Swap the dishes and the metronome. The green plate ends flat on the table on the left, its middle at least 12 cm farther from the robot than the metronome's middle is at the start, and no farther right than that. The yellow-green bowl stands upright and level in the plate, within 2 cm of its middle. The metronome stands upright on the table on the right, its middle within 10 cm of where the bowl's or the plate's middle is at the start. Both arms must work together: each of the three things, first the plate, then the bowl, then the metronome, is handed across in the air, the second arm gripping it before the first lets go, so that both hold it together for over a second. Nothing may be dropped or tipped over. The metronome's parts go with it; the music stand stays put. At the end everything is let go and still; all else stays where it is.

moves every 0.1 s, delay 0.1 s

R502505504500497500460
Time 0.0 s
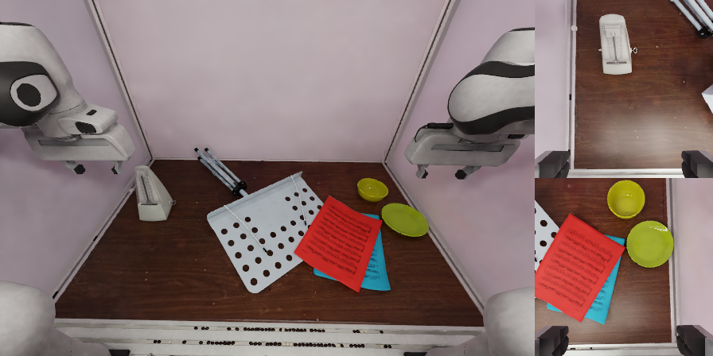C540 R603587352500600501600501497078e602505236 L402587355502600502600498498079e400506237

R504510508499494501460
R508522517499487501468
R511529524498481502490
R514538532498477502506
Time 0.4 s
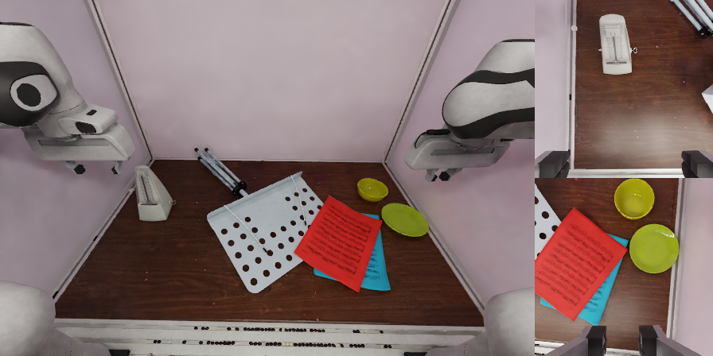C540 R605593357498600500599502512026e603503244 L402587355502600502600498498079e400506237

R517541536497474503500
R517543537498473503500
R517542536498473503500
R516541535498472503500
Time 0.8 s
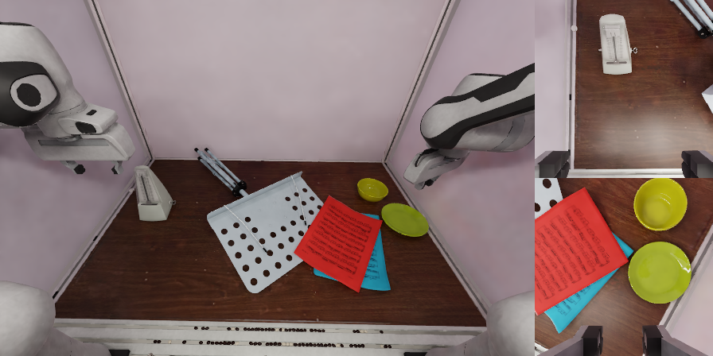C540 R613611370496600495587506550029e606499271 L402587355502600502600498498079e400506237

R516542536497472503500
R516542537497473503500
R516542537498474503500
R517542536498473503500
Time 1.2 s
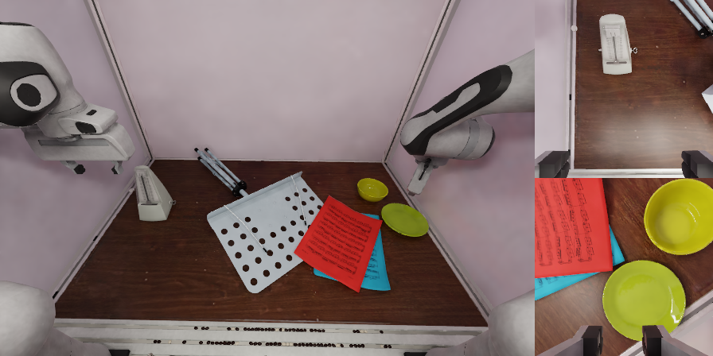C540 R619629384496599489558512581029e605504299 L402587355502600502600498498079e400506237

R518542535498473503500
R515538532497477503500
R512533529498479502500
R508521520499485502500
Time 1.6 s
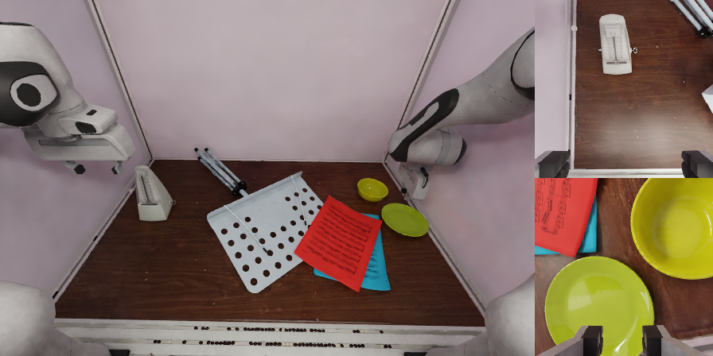C540 R627648399498599484519517597029e606516321 L402587355502600502600498498079e400506237

R506513513499492501500
R503504505499497501500
hold
hold
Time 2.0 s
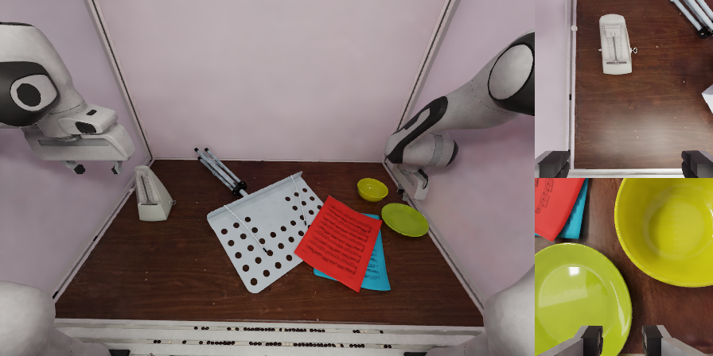C540 R628651402498598482512518598029e607521326 L402587355502600502600498498079e400506237

hold
hold
R499505499
R499511498
R499521497
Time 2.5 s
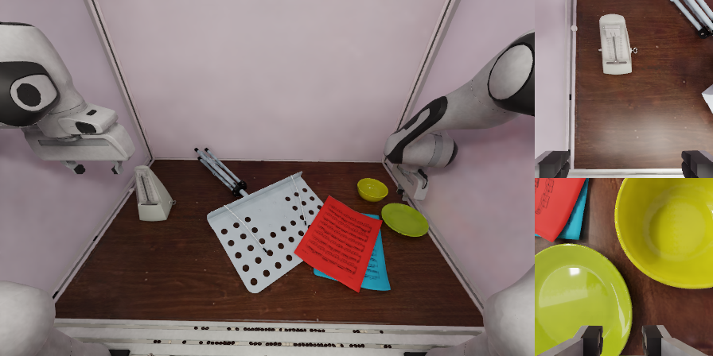C540 R628652402497598482512518598029e607522327 L402587355502600502600498498079e400506237

R500527497
R500524498
R500518499
R499509500
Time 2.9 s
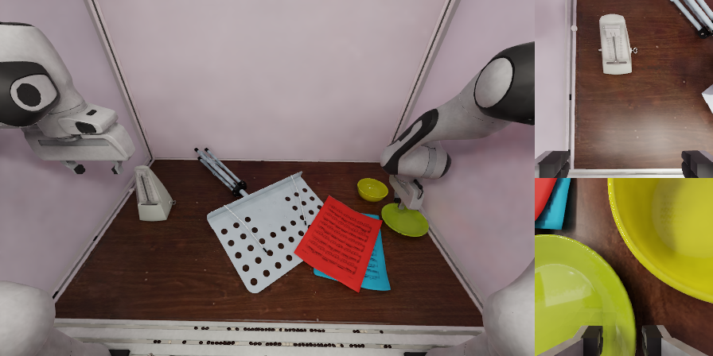C540 R628662400498598482512518598029e608526331 L402587355502600502600498498079e400506237

R500506500
R500503501501499500471
R500502501501499500471
R500501500500500500487
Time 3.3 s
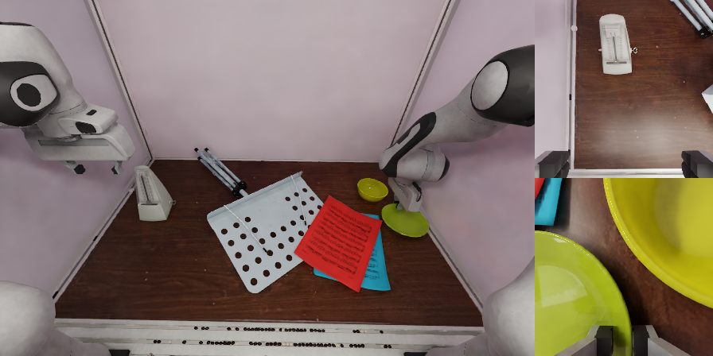C540 R628663400498598482512518598013e608527332 L402587355502600502600498498079e400506237

R500502500500500500487
R500502500500500500487
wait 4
R500500500498500500490
R500498500495500500490
R500492500489500501490
R500486500485500501490
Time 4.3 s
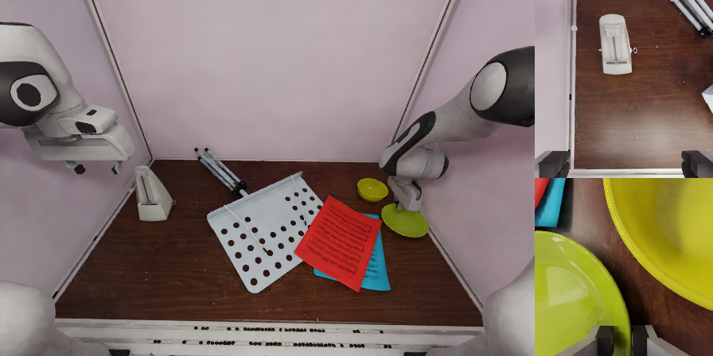C540 R628663400497597475511525596012e608528333 L402587355502600502600498498079e400506237

R499478501480500502490
R498475501478500502490
R496472502478501502492
R494469503479501502494
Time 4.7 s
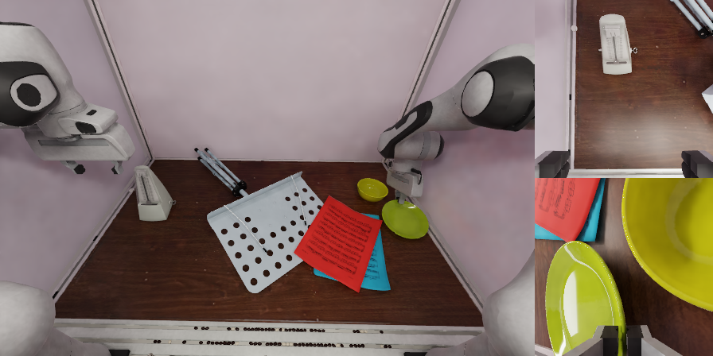C540 R626654399493585448510553584005e608532336 L402587355502600502600498498079e400506237

R487461501480502502495
R482455502482504502500
R472452501485506502500
R466453501488508502496
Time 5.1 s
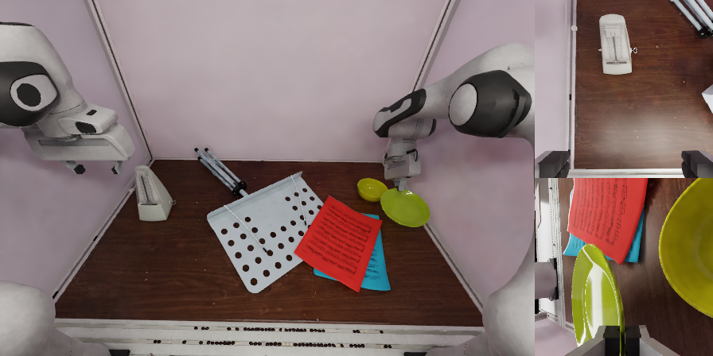C540 R620639399488570430512572569004e608536339 L402587355502600502600498498079e400506237

R456460499492510502496 L506500502500499498460
R451465498494511501496 L512500503501498496460
R446471496497513501496 L526500507502496492468
R444475495499514501496 L536500510503494488490
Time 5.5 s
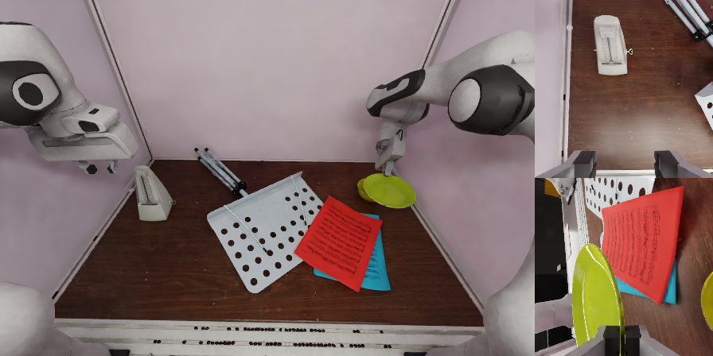C540 R598622400473561425521579557004e605533336 L407586356508600504600492502022e399505238

R443477494500514500496 L547501513504492485508
R444477494499514500496 L551501514504491483500
R442478495499514500496 L553501514505491483500
R443478495500514501496 L552501515505490483500
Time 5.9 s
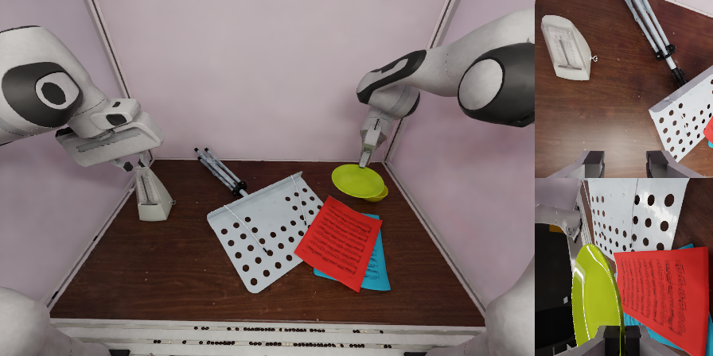C540 R573614398457560432532580551004e600525330 L428586361530595512594468513029e396504242

R444477495500514501496 L552501515505490483500
R444477495500514500496 L553501514504491482500
R444478495500514500496 L553501515504491482500
R442478495500514500496 L553500515505491482500
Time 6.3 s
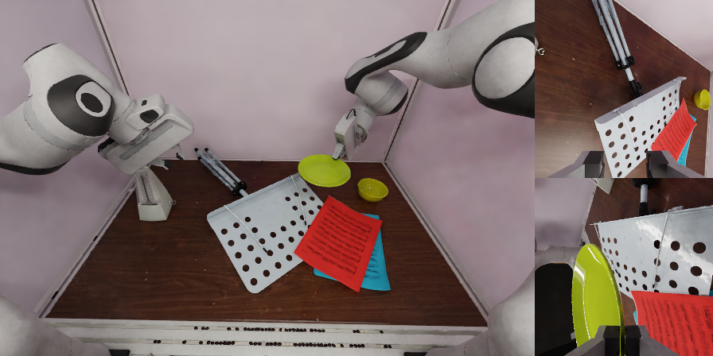C540 R549605398444560443541580543004e596519324 L450586367551583523580445523029e393501252

R443477495499514501496 L552500516505491483500
R444477495499514501496 L552500515505491483500
R451481495500512500496 L546500515504492484500
R456482495500510500496 L540500514504492486500
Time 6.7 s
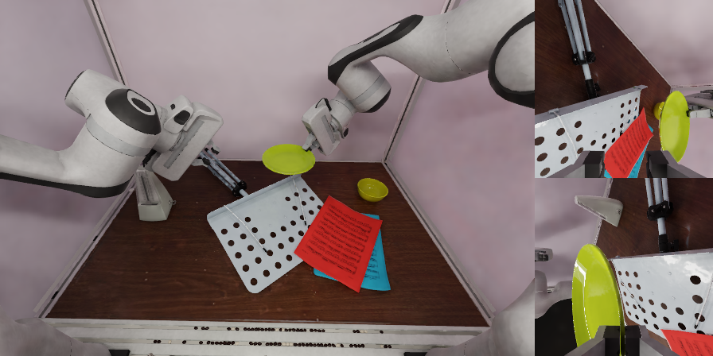C540 R525596397434559454549581533004e592514317 L472586372566567535560426529029e395499265

R471487497500507501496 L526499511503495490500
R483491499500505501496 L517499507503497494500
R495496499 L505500503501498497500
R498496498 L502500501
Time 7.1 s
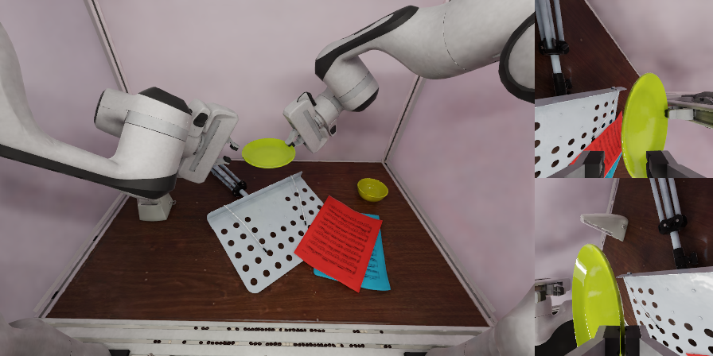C540 R517593396430559459551581529004e590513315 L479586375570559540551419529029e400498272

R500497498
R501498499
R500498499
hold
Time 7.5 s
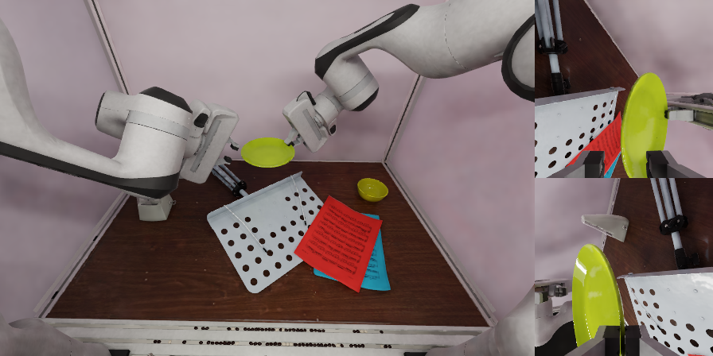C540 R516593396430559460551581529004e590512314 L480586375570559540551419530029e400498273

hold
L503503502
L506506503
L512511506
L515514509
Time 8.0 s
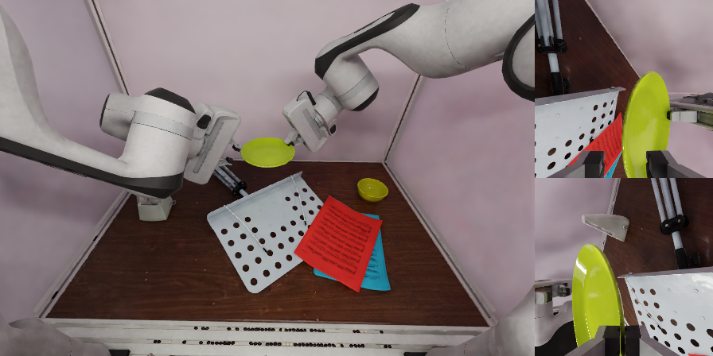C540 R516593396430559460551581529004e590512314 L481588375570559540551419530029e402498275

L514513509
L512511508
L508505505
L505503504
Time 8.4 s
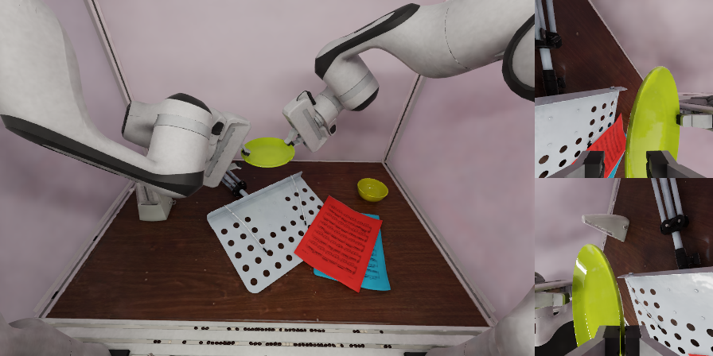C540 R516593396430559460551581529004e590512314 L487593379570559540551419530029e409499281

L502501502501500499471
L500500500501500499471
L500500500500500499486
hold
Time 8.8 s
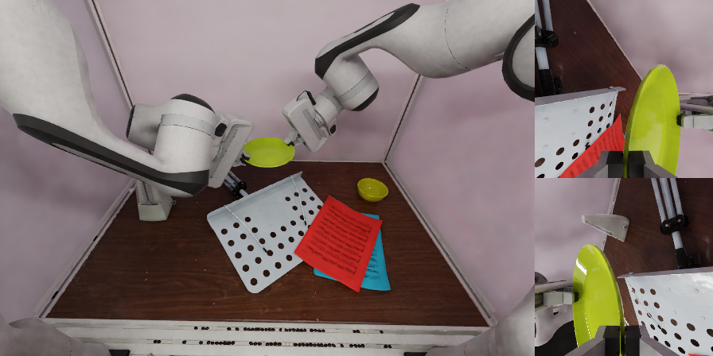C540 R516593396430558460551581529004e590512314 L488593379570558541550419529004e410499282

hold
hold
hold
hold
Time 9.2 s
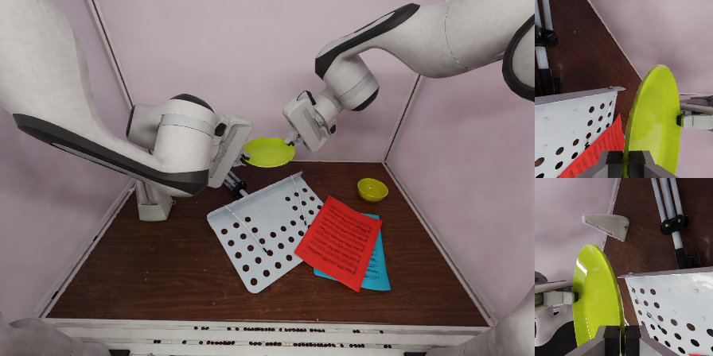C540 R516593396430558460551581529004e590512314 L488593379570558541550419530004e410499282

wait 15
R500500500500500500530
R500500500500500500530
R500500500500500500524
hold
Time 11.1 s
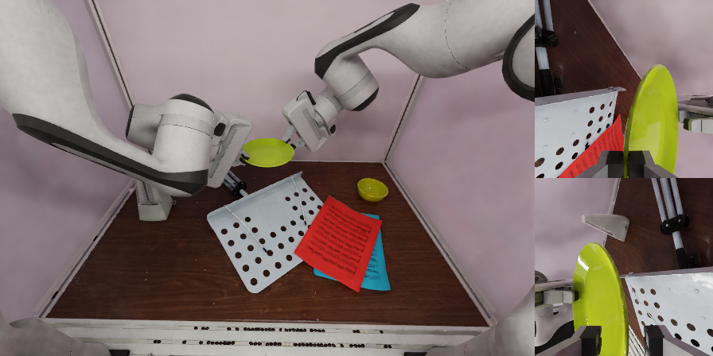C540 R516593396430559459551581529033e590512314 L488593379570558541550419530004e410499282

hold
hold
hold
hold
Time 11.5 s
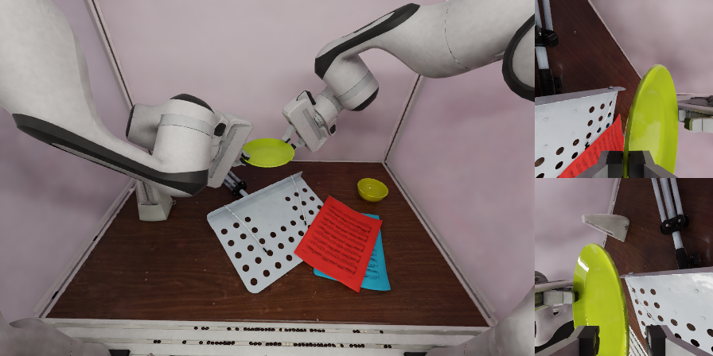C540 R516593396430559460551581529033e590512314 L488593379571558541550419530004e409499282

hold
R504498502 L494500505499499502497
R508495504 L489499509497498504497
R518496509501495496500 L477498519493495509497
R514498507500495496500 L482499514495496507497
R516500510500493496500 L480499517494496508497
